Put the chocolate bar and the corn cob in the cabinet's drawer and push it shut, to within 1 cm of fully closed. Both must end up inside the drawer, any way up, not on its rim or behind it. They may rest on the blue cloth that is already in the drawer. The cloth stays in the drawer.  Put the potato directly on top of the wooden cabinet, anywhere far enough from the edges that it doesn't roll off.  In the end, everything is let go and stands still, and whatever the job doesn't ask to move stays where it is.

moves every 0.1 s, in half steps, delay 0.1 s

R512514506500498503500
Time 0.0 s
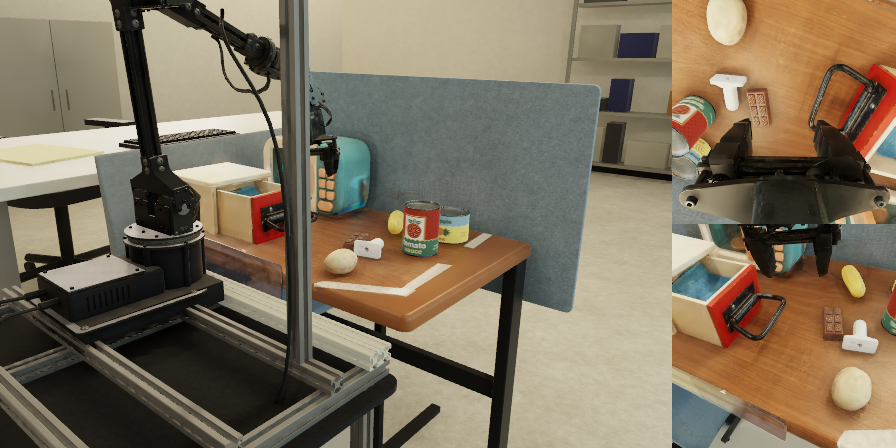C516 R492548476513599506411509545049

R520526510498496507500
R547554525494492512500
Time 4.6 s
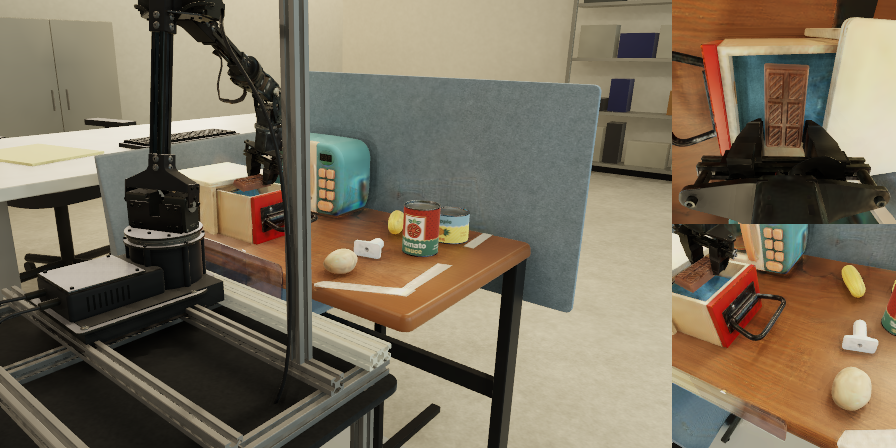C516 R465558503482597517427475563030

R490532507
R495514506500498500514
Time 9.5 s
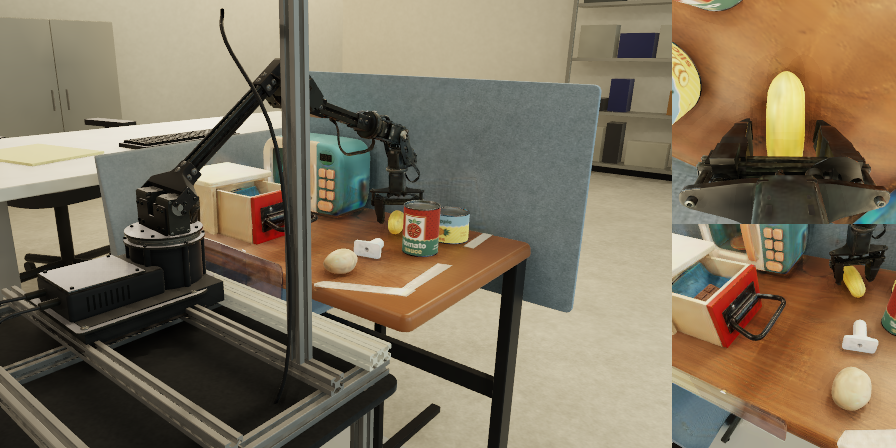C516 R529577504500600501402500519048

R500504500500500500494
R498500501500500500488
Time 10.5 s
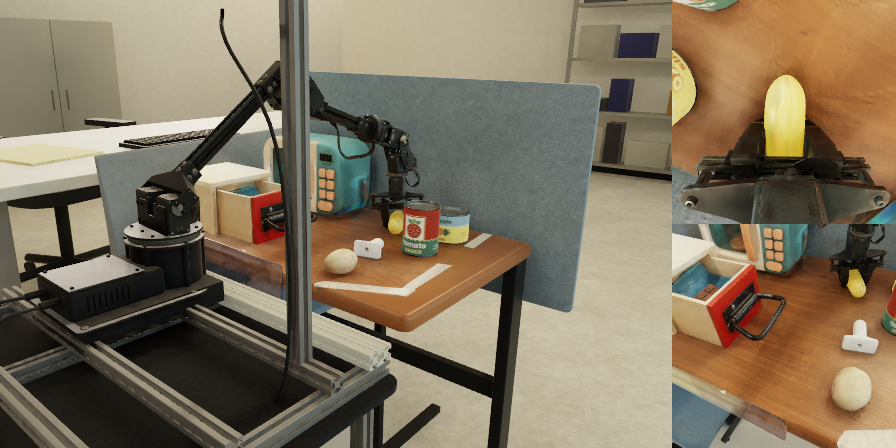C516 R529578504500600500402500519026

R500498500500500500504
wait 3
R497482502
R494468502
R464444500501504502500
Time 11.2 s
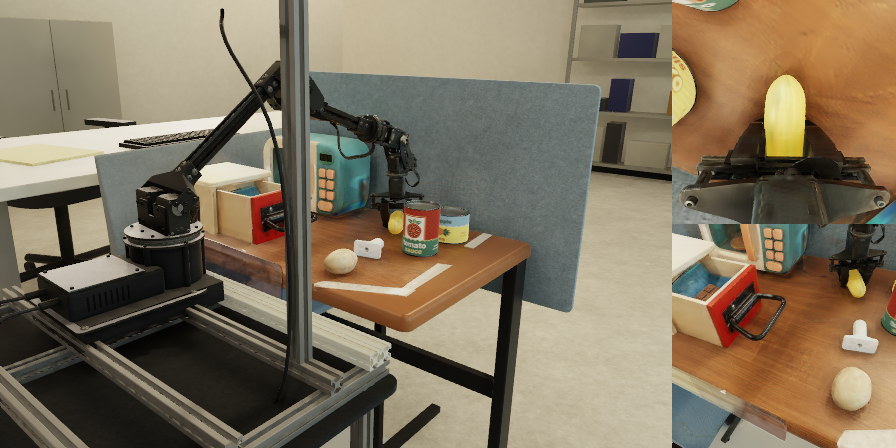C516 R529578504499600500402499519026

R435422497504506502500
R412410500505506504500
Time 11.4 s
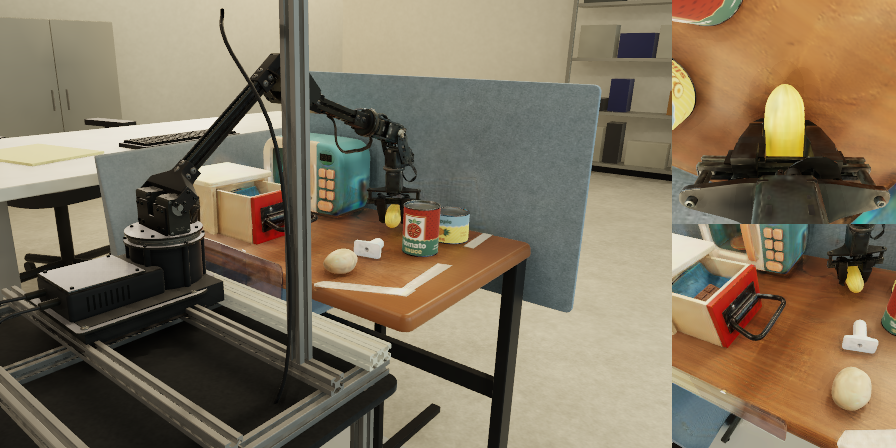C516 R526573502498600499402498521024

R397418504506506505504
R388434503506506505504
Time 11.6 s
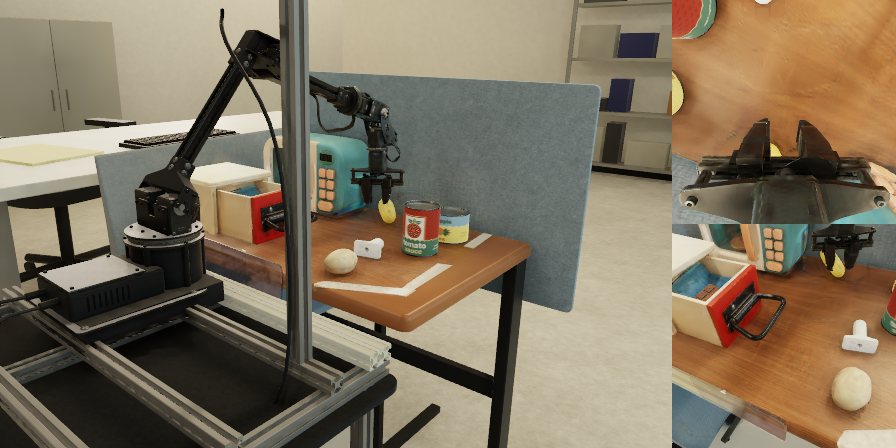C516 R517565502497600500403497523019

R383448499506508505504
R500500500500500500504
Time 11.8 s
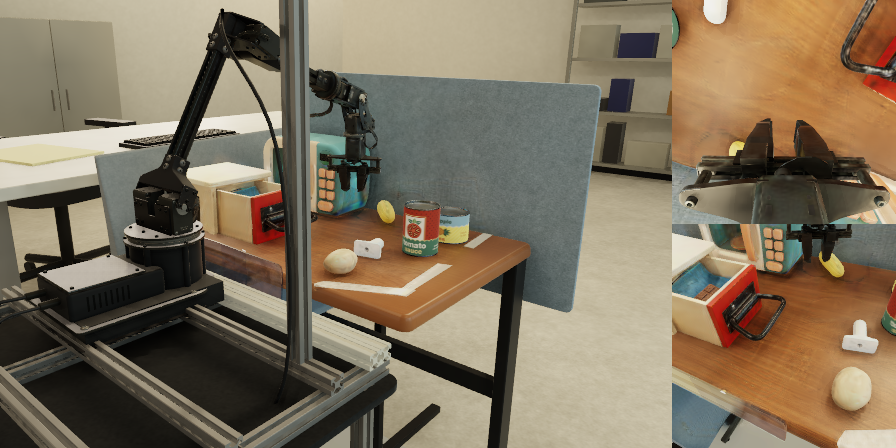C516 R505559501494600501404494527015

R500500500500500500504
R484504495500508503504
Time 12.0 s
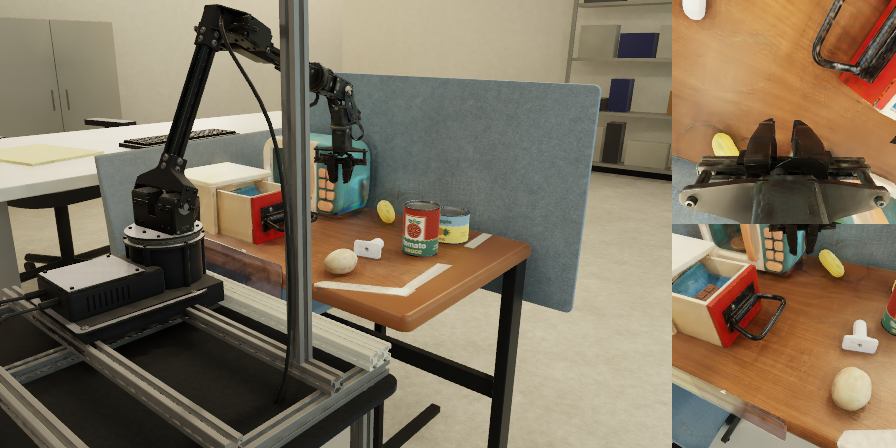C516 R504558502495600502404494526011

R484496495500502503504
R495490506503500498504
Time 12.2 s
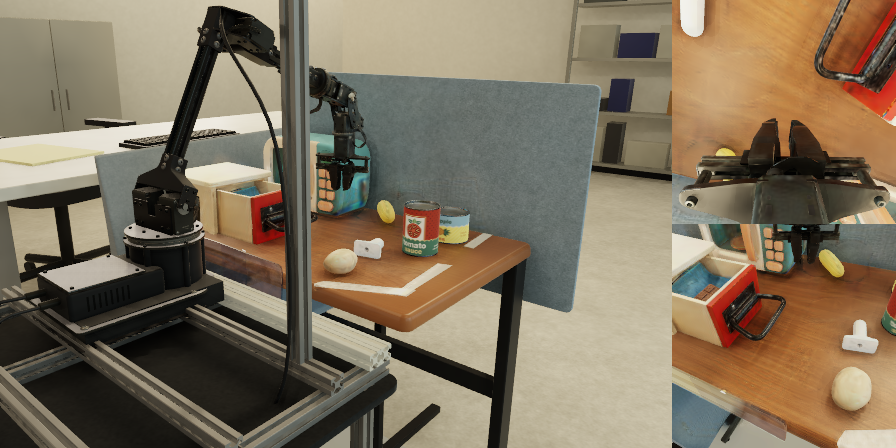C516 R503559501493600501404493528007

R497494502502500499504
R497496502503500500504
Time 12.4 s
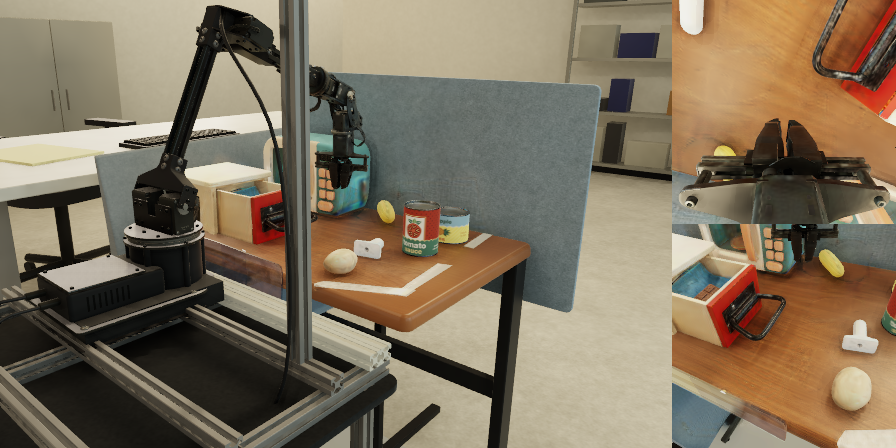C516 R502559501493600501404493528003

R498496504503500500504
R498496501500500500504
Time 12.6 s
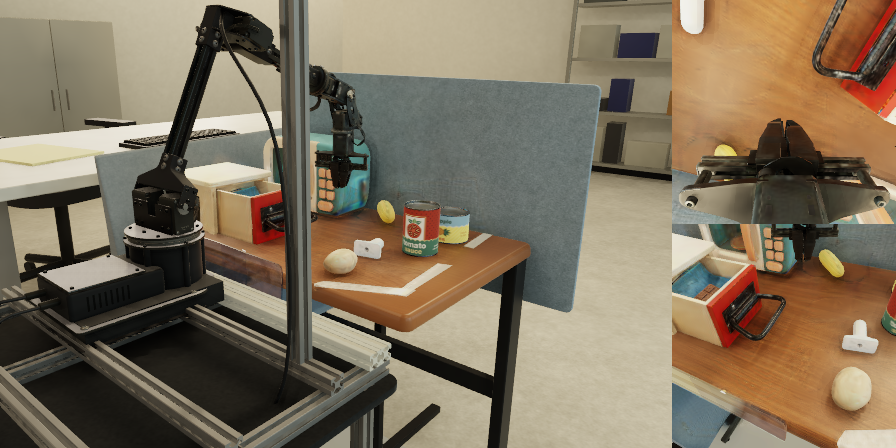C516 R502559501494600501404494528000

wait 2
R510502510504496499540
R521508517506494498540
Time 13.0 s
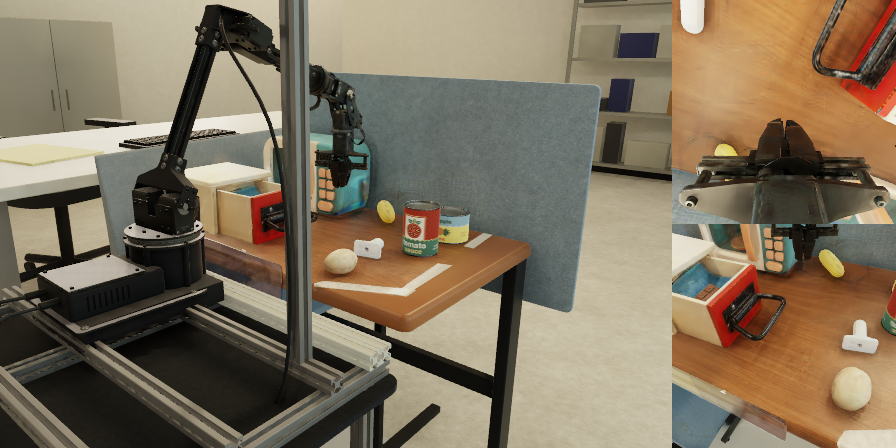C516 R502558501494600501404494528006

R542518535510486497536
R566528553515478493517
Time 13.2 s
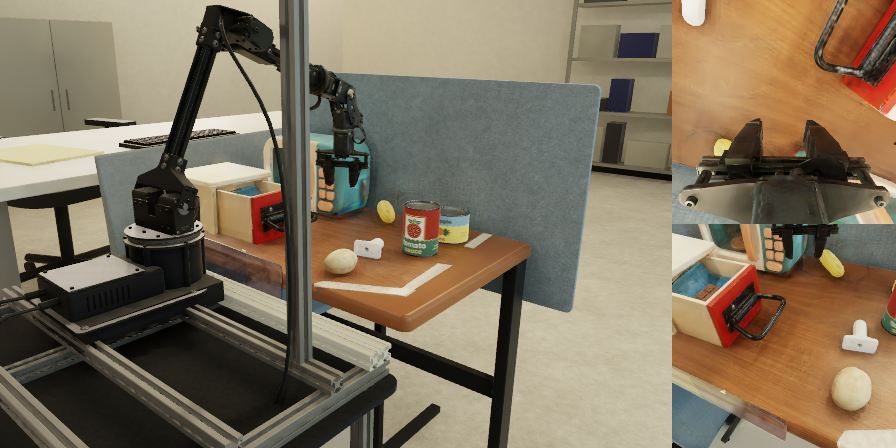C516 R504558503495600504403494523037

R580540557515476493506
R585542558516476495500
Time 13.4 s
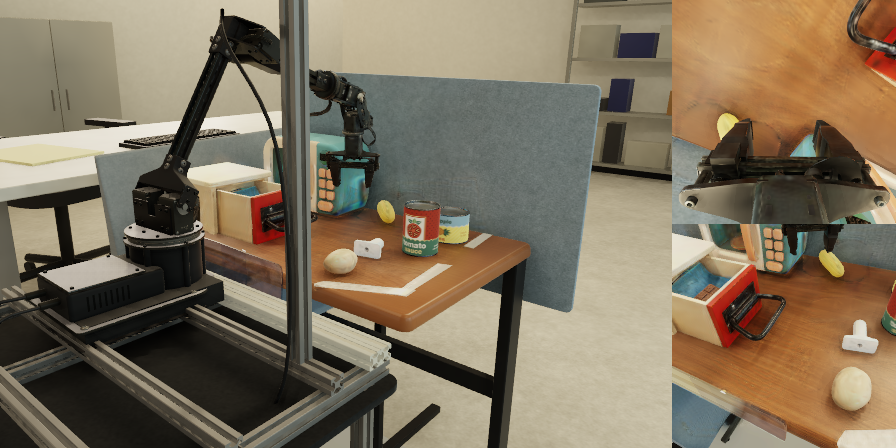C516 R510560510497599510401496513048

R575538548515480496500
R562534535510484497500
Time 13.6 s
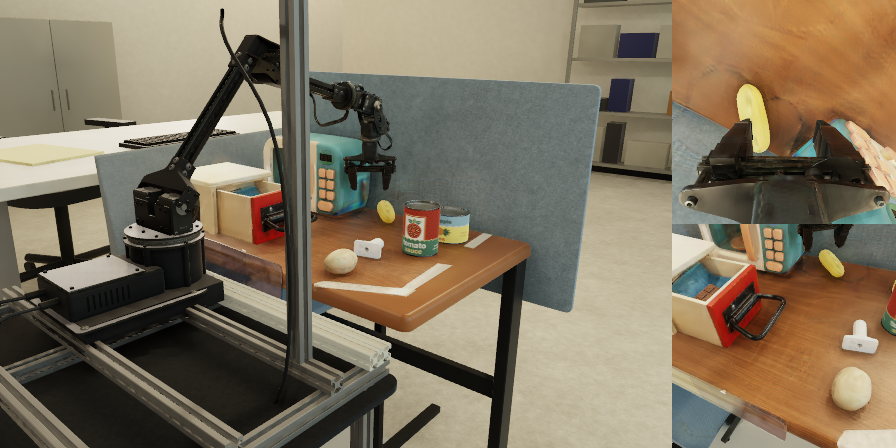C516 R519563517499599517400499504048

R540526522507488500500
R526520510503492500500
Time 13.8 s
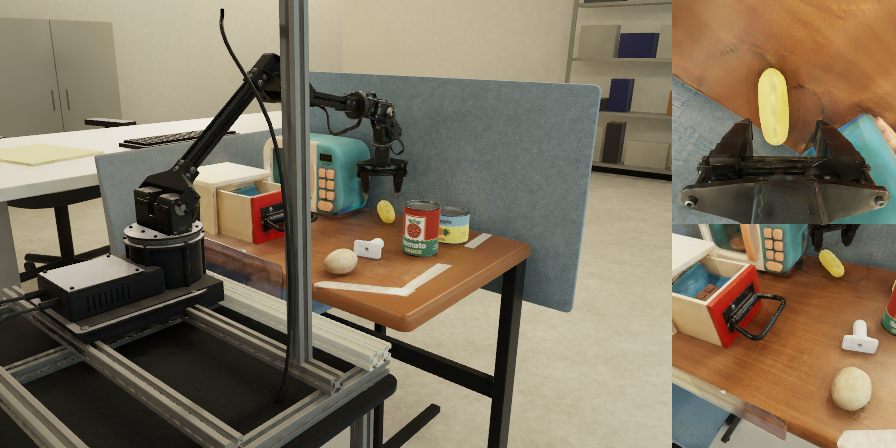C516 R524566520500598521400500499048

R511514501
R506508498
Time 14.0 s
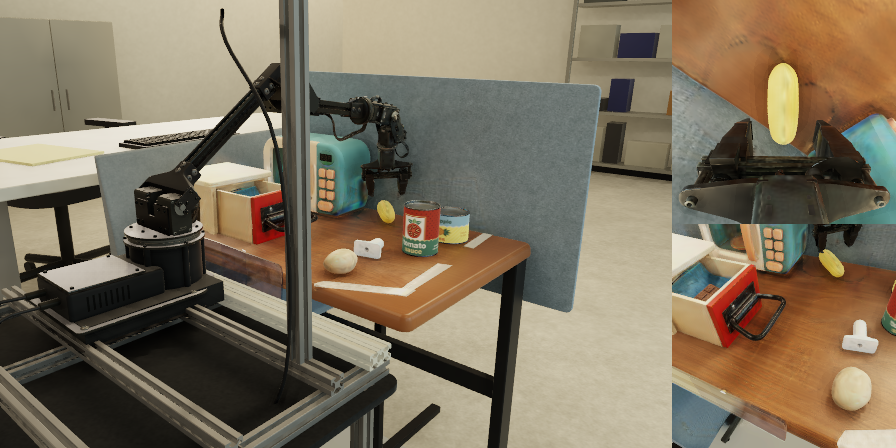C516 R526567522500598522400501496048

R504508495
R504508495
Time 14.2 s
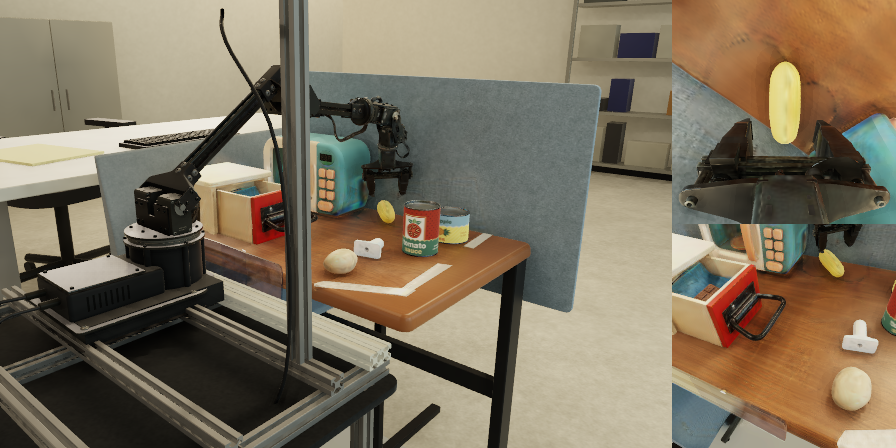C516 R526567522500598522400501496048

R502506493
R504506495
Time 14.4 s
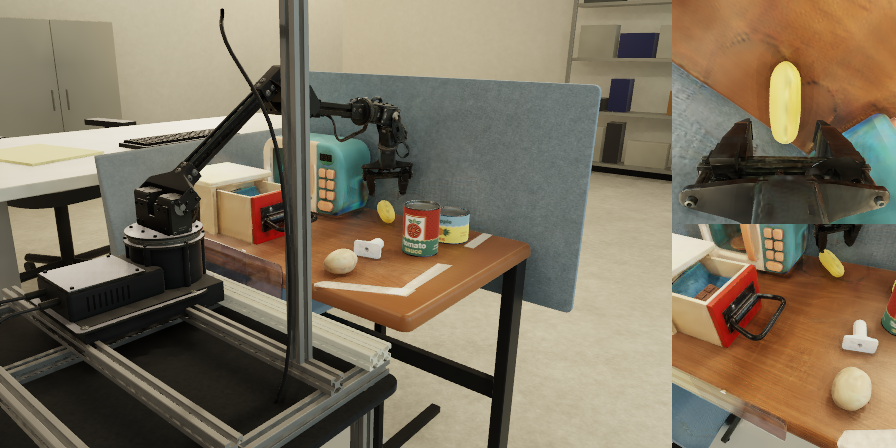C516 R526567522500598522400501496048

R502504496
R500504497
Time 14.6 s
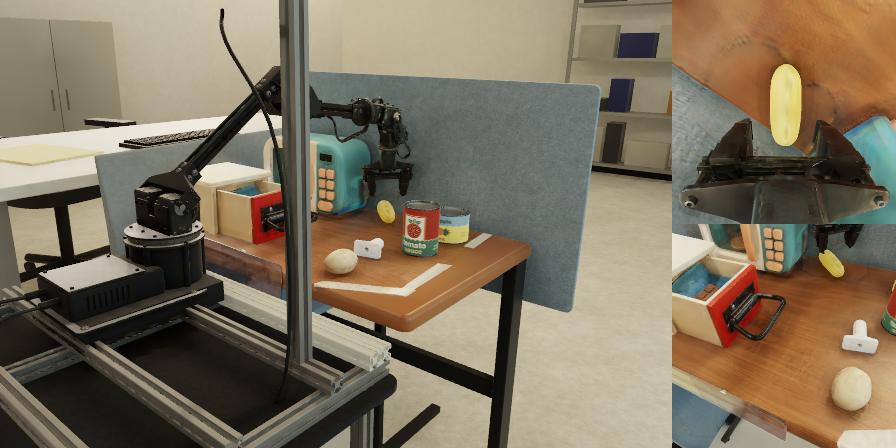C516 R527567521499598521400500496048

hold
hold
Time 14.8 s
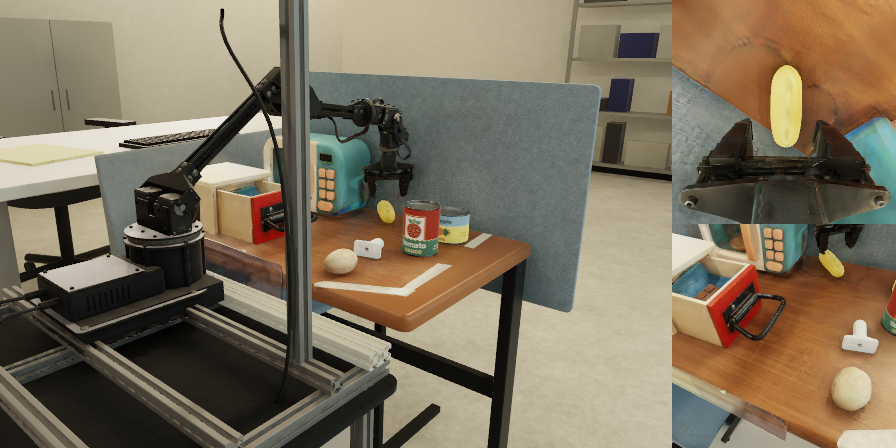C516 R527567521499598521400500496048

R498514504
R497530510
R495542514498500501500
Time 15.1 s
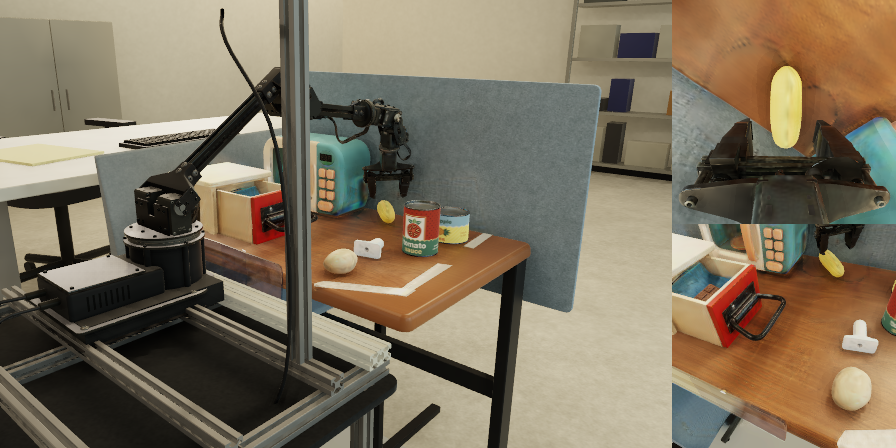C516 R527569521499598521400499496048

R495548516
R499536516
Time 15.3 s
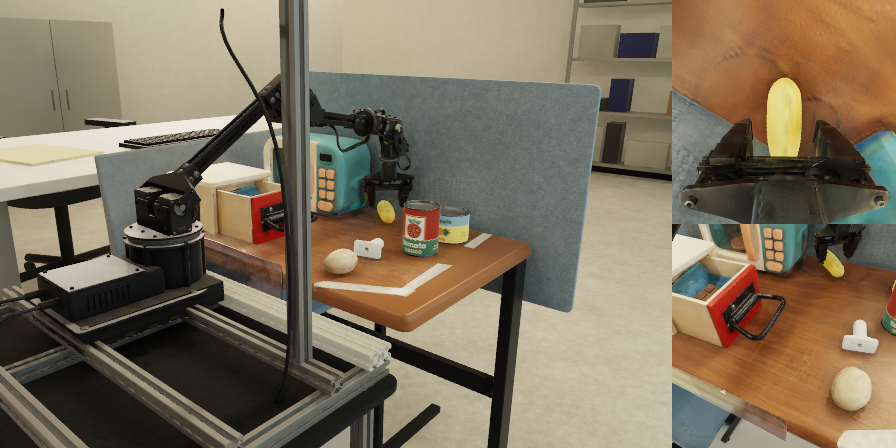C516 R527574521497598519400498496048

R497528515
R497514512500500497494
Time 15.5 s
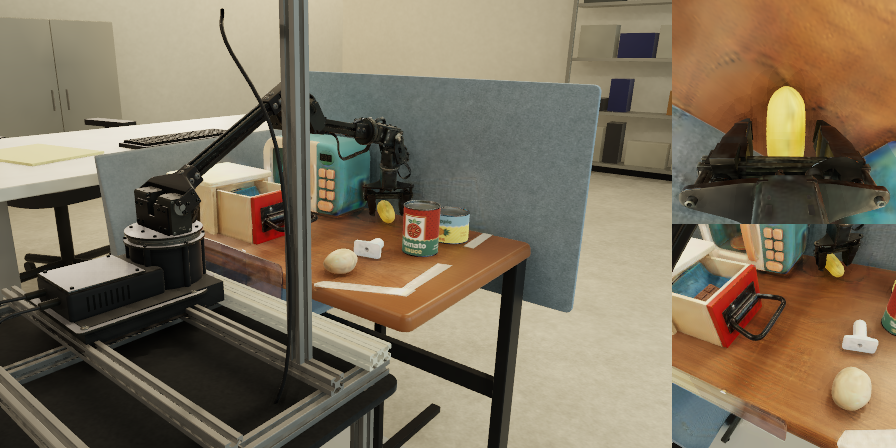C516 R527578522497598519400497496048

R497502510500500497494
R498500507502498499488
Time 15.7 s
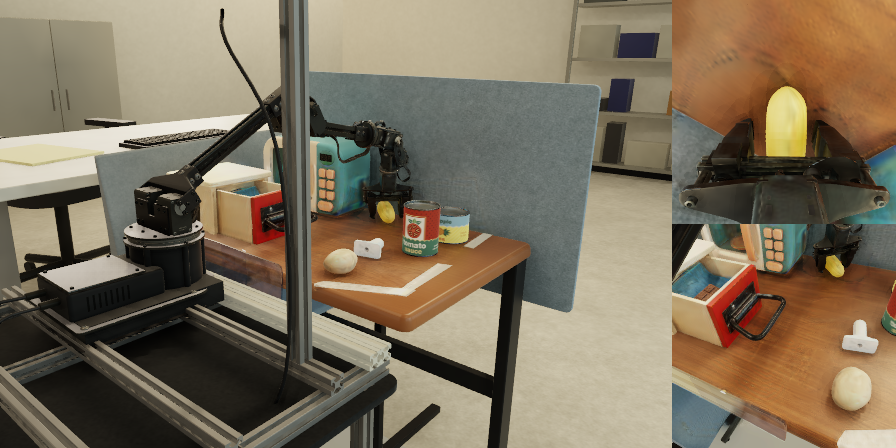C516 R527579522497598519400498496044

R498498507503500498488
R498498507500500497488
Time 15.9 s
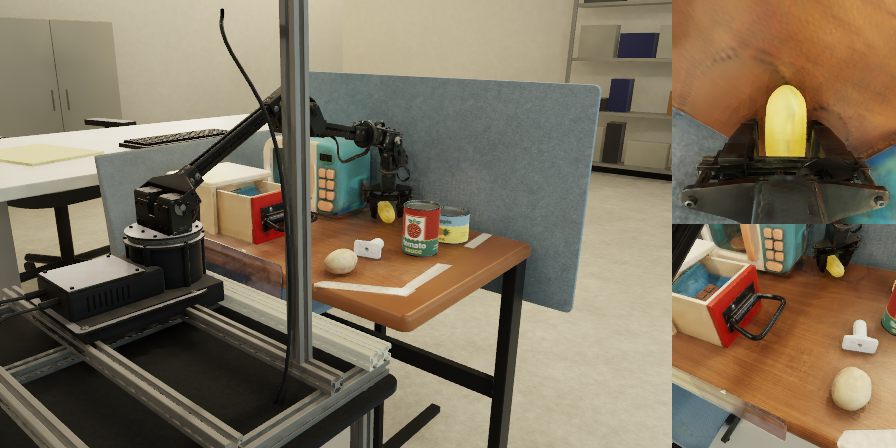C516 R527579523497598519400498496036

R499498506500500497488
R498500504502500499488
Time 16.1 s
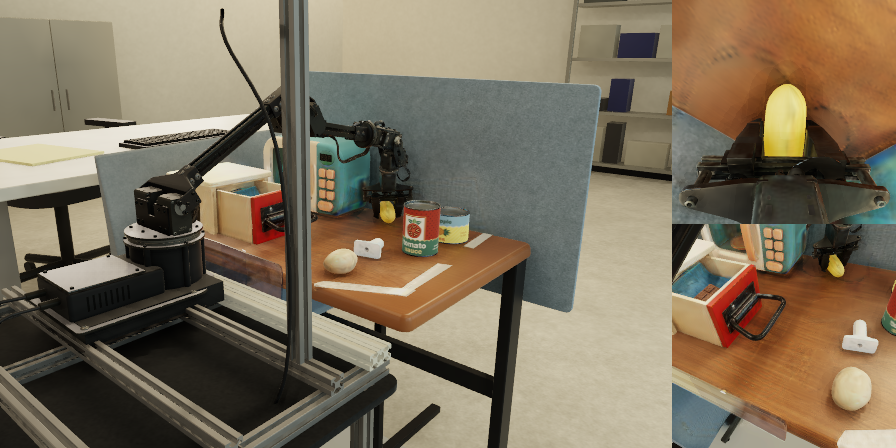C516 R527579523497598519400498496029

R498500504502500499488
R501500502502500499488
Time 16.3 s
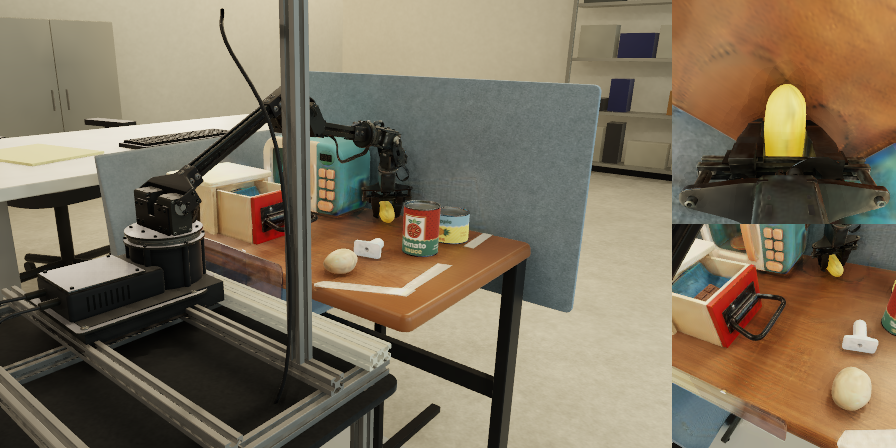C516 R526579523498598520400499495028

R501498502500500500494
R501498502500500500494
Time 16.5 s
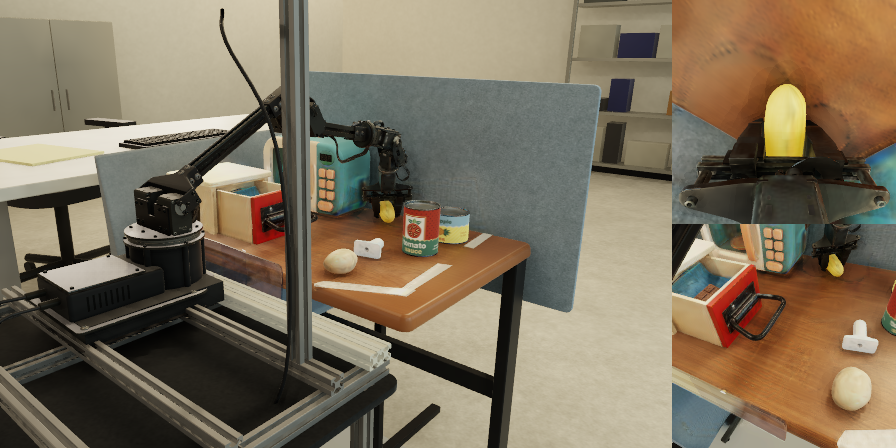C516 R526579523498598520400499495028

R498502501500500500494
R500500500500500500504
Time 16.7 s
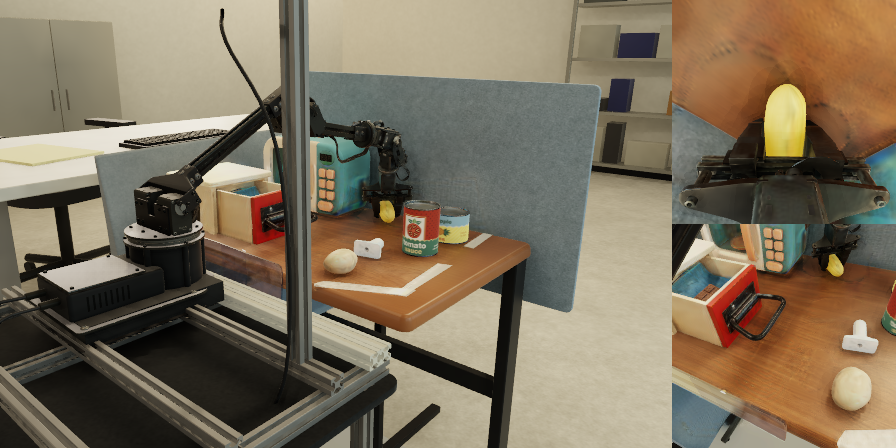C516 R526578523498598520400499495028

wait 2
R497486490
R494470479
R471446456500518503500
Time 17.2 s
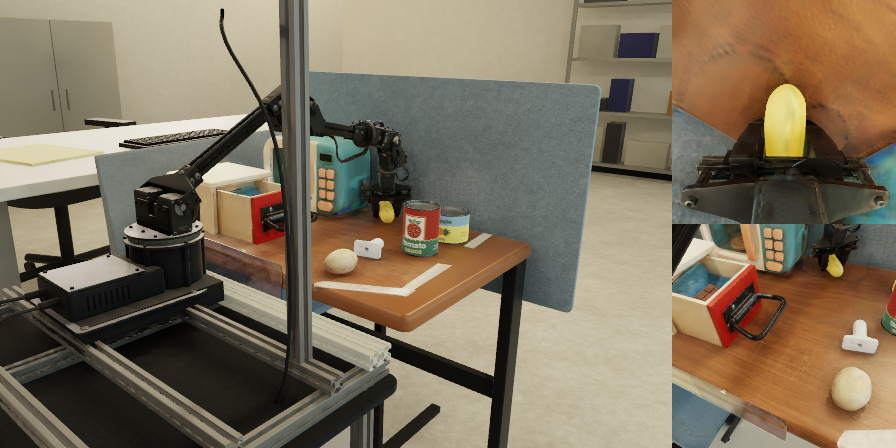C516 R526578522497598519400498496028

R451422439502538503500
R435410429502546503500
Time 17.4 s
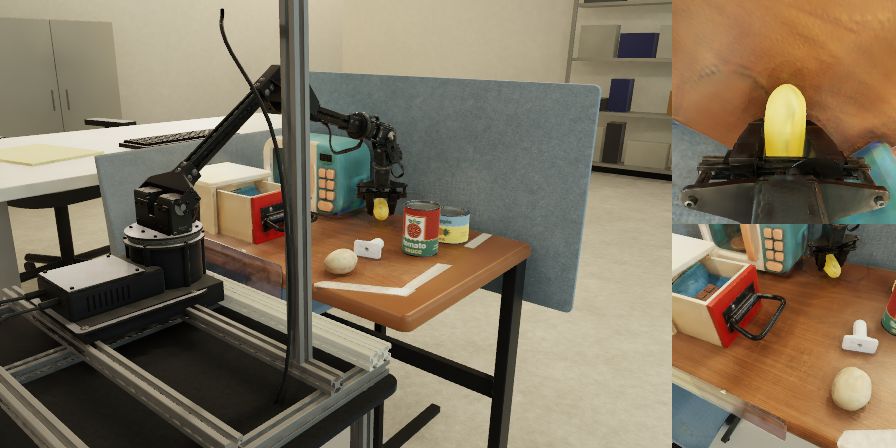C516 R522574518497598518400496505028

R429410428502548503500
R414426438501548504500
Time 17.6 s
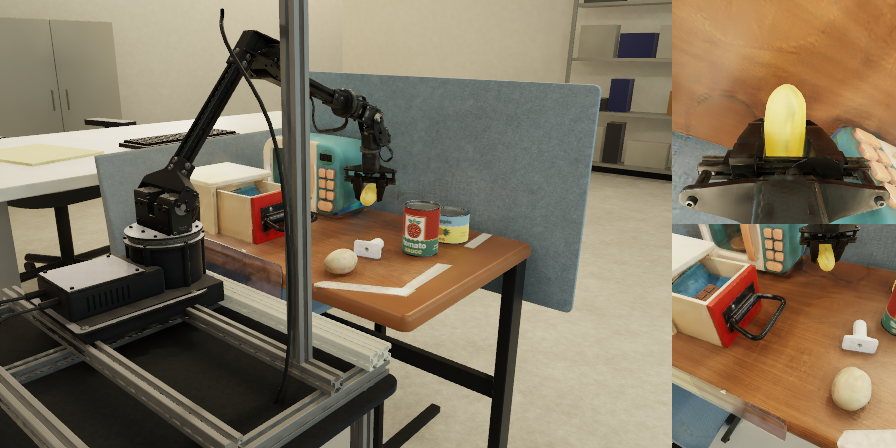C516 R515565510498598520403493524028

R401436447501550504500
R388450463501548504500
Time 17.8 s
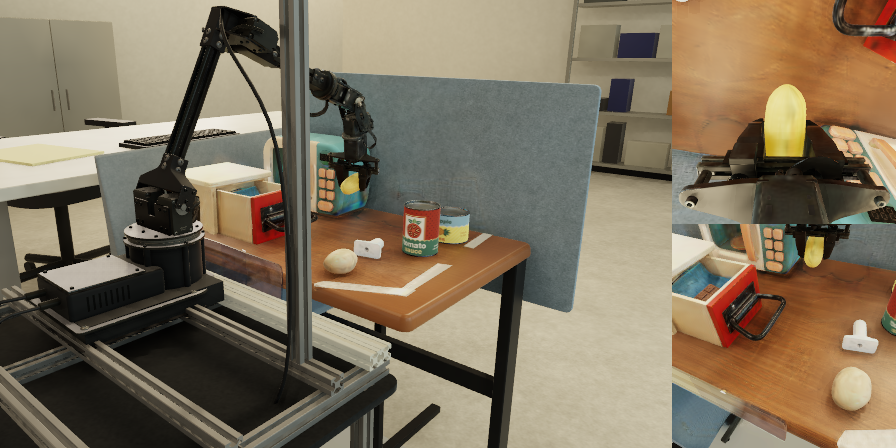C516 R506559504499598520410491543028

R382458478501546502500
R376470490501544504500
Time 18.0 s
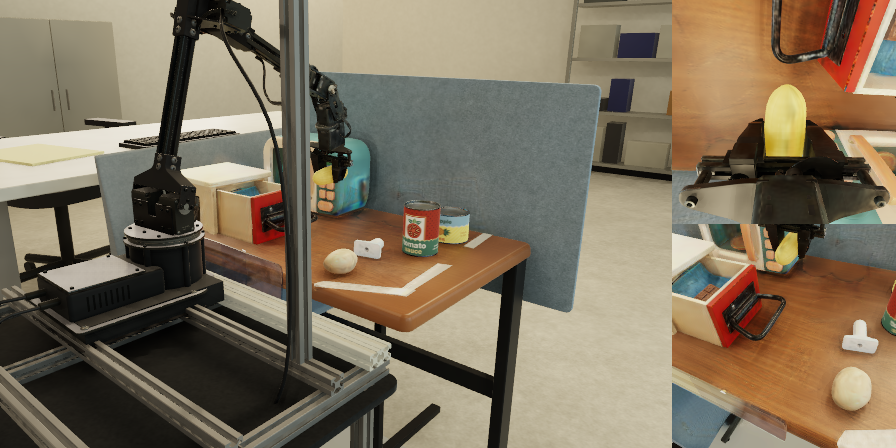C516 R494554501501598519421489561028

R372478495501542504500
R386488497500536503500
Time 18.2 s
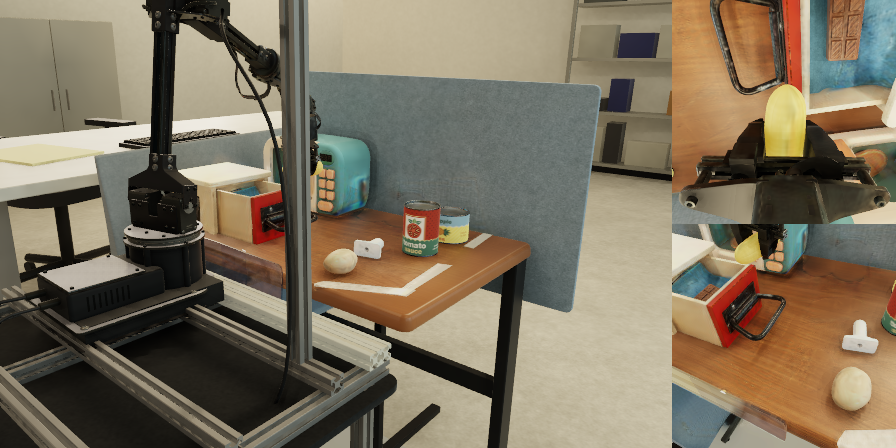C516 R481552500502598519435487575028

R399494497500528503500
R436508496501516502500
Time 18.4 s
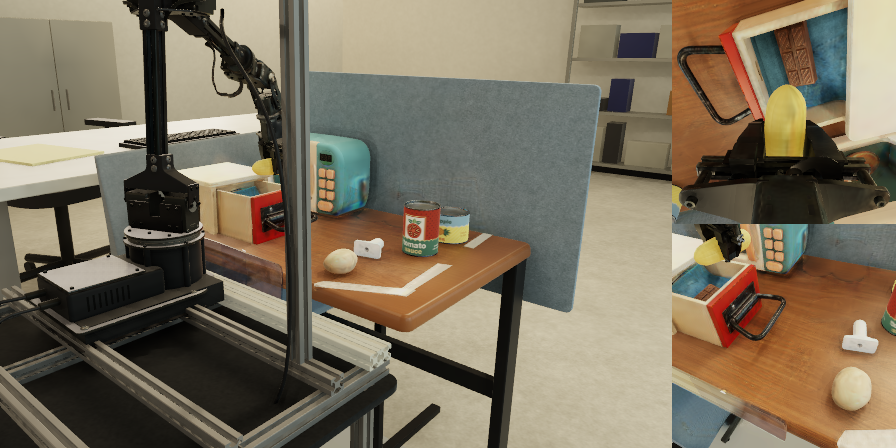C516 R470551501504598520447485583028

R469516496500504500500
R491512495
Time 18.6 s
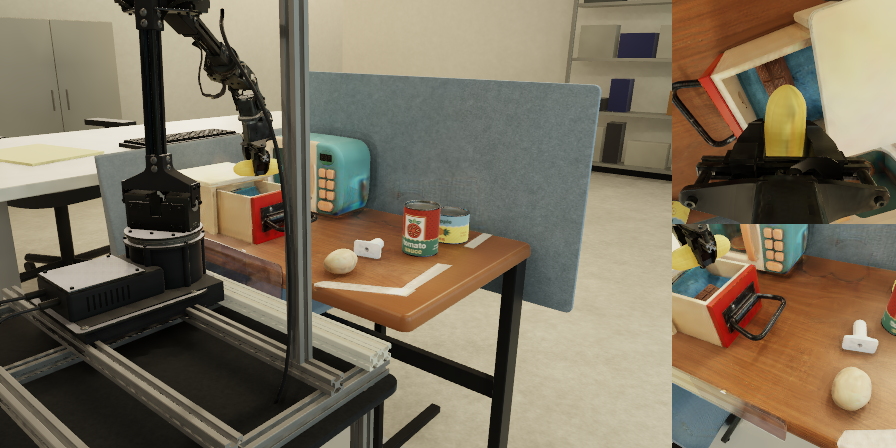C516 R464552501503598519450485586028

R500504497
hold
